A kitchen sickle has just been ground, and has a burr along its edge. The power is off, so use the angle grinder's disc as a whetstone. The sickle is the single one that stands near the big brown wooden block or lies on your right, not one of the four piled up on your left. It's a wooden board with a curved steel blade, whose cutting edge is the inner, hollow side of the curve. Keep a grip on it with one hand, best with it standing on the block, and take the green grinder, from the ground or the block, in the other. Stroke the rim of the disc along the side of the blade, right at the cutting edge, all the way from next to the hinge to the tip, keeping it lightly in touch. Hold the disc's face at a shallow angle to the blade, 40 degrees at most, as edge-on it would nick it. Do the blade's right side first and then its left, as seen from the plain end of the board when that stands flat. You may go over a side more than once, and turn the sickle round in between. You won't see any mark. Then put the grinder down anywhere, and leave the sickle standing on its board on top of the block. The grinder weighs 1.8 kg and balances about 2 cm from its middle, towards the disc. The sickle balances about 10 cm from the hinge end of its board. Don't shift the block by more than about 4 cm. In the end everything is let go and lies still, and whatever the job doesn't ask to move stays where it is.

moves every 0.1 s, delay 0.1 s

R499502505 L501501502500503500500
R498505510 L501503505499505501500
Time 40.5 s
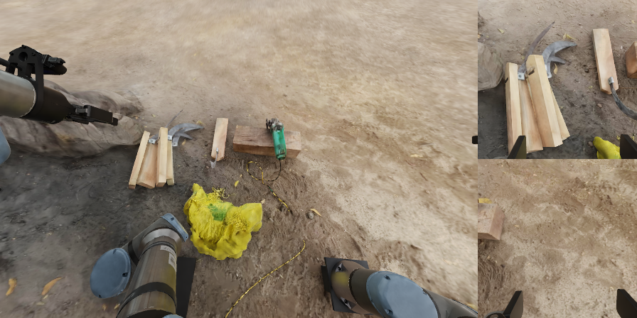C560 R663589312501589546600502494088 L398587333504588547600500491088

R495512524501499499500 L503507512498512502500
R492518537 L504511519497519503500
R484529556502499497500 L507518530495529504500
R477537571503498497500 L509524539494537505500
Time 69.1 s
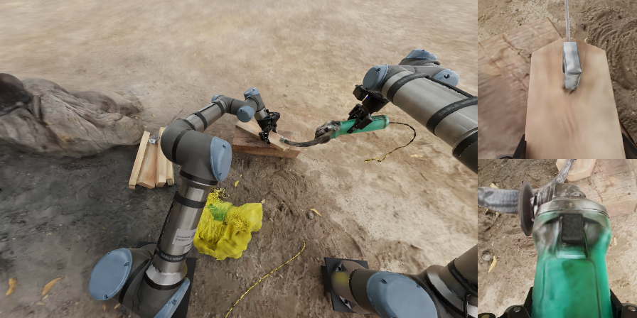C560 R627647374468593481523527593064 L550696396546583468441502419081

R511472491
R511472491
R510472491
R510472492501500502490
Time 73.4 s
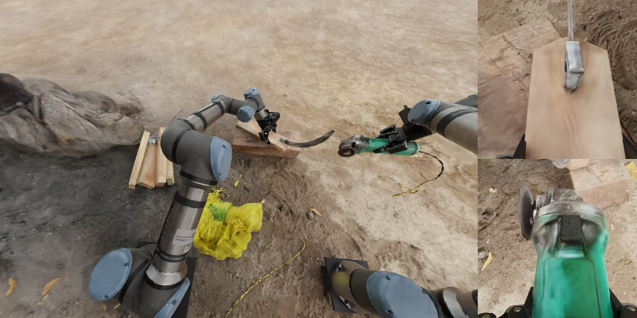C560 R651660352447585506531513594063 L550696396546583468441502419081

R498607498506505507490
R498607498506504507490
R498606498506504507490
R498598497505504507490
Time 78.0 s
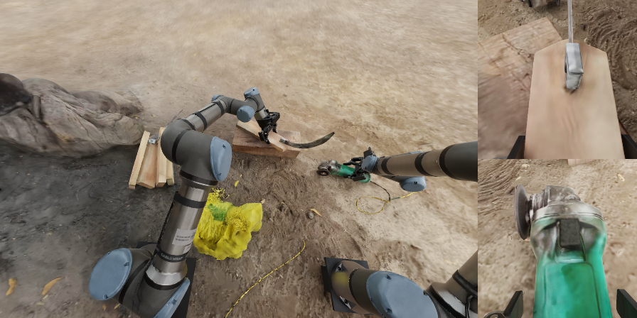C560 R651716352439577519537507593088 L549696396545583468441501419088

R509466497 L491465507
R511459496 L489458508
R514449496 L486448510
R517441495 L484440512
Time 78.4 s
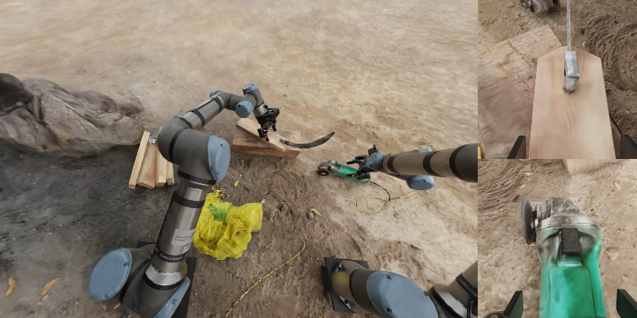C560 R653707351439577519537507593088 L547687398546583468441501419088

R517441495 L484440512
R517443495 L484442511
R514454496 L487453509
R511464497 L490463506
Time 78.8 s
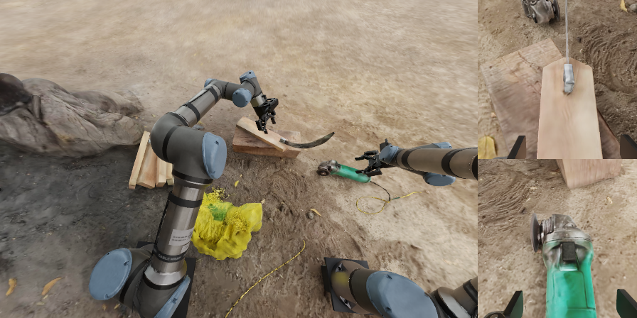C560 R657693349439577519537507593088 L543673401546583468441501419088

R507477498 L494475504
R505486499 L496484503
R503492500 L498491502
R502496500 L499495501
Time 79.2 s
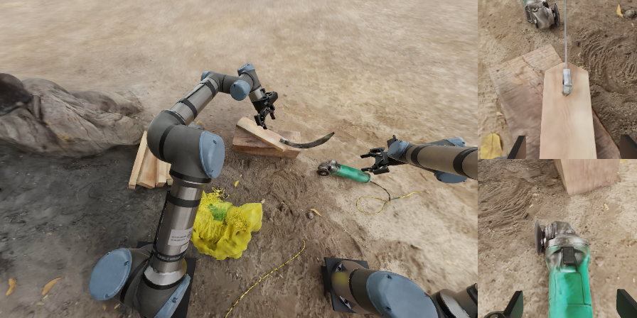C560 R658688349439577519537507593088 L542668401546583468441501419088

R501498500 L499497501
L499497500
L500498500
L500498500
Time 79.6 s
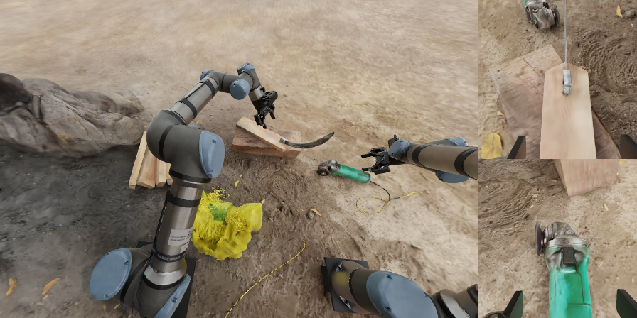C560 R658688349439577519537507593088 L542668402546583468441502419088

hold
hold
hold
hold
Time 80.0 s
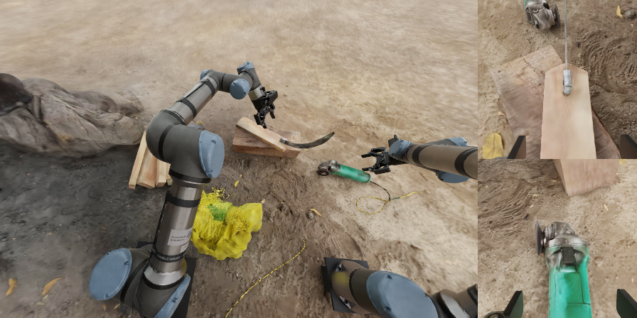C560 R658688349439577519537507593088 L542667402546583468441502419088

hold
hold
hold
hold
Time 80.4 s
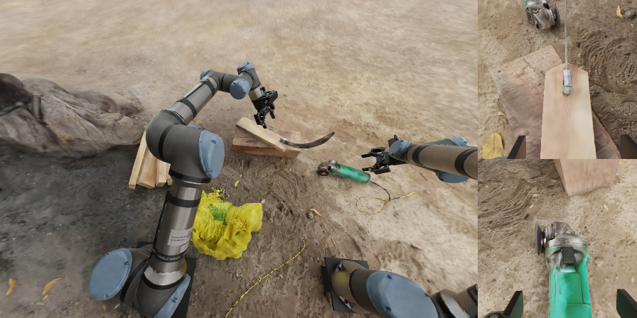C560 R658688349439577519537507593088 L542667402546583468441502419088

hold
hold
hold
hold
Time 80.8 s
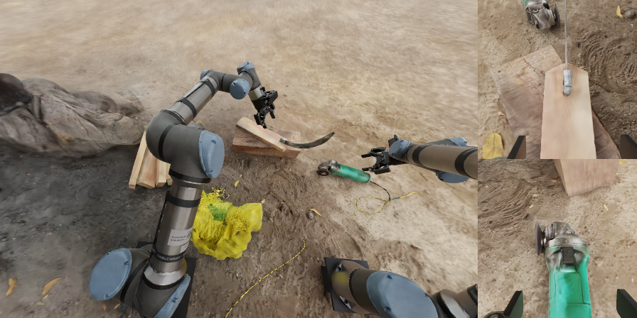C560 R658688349439577519537507593088 L542667402546583468441502419088

hold
hold
hold
hold
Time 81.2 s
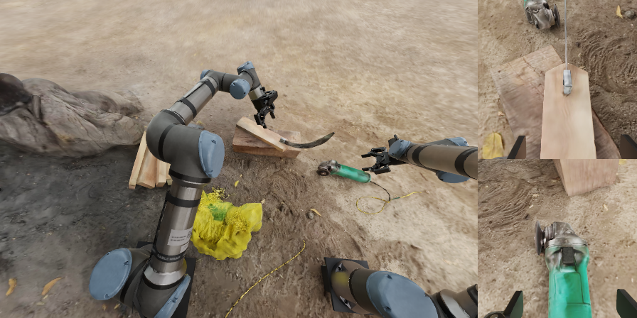C560 R658688349439577519537507593088 L542667402546583468441502419088

done
